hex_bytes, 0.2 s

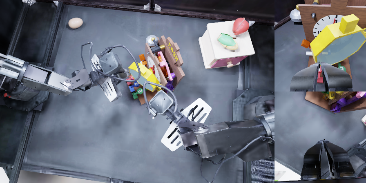R 121 557 46, -1 95 30, 67 -22 71, 0. L -43 578 202, 71 59 38, 47 1 -88, 0. Camera 718, -1 97 23, 100 1 0

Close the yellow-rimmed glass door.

800800800800800800FFF8037FE805800800800FFF
